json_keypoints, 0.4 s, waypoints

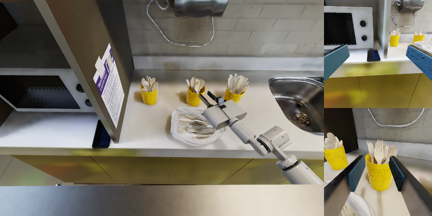R 569 -214 134, 90 41 -11, 41 -91 -3, 40. L 159 280 135, 100 -9 1, -9 -100 0, 94. Base. Head 0 52. Camera 60 -1 681, 62 0 -78, -1 -100 0
{"right": {"points": [460.6, -263.2, 147.2, 556.7, -186.2, 135.3, 581.5, -240.9, 133.3]}, "left": {"points": [39.4, 290.8, 134.3, 153.9, 223.5, 135.5, 163.9, 337.1, 135.2]}, "base": [0.0, 0.0, 0.000], "head": [0.000, 0.901]}

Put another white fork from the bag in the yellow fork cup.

{"right": {"points": [422.7, -281.5, 161.3, 511.5, -188.5, 149.9, 550.8, -275.3, 146.7]}, "left": {"points": [39.5, 290.9, 134.4, 153.9, 223.3, 135.7, 164.2, 336.9, 135.5]}}
